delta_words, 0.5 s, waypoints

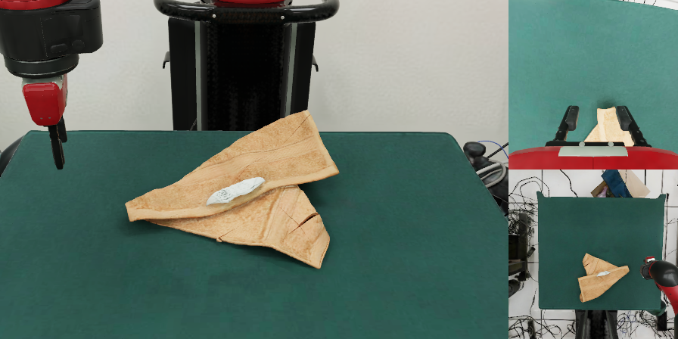R -219 363 569, 0 100 0, -21 0 98, 42. Camera 516, 2 56 83, 100 -3 0

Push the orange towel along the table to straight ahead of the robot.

done
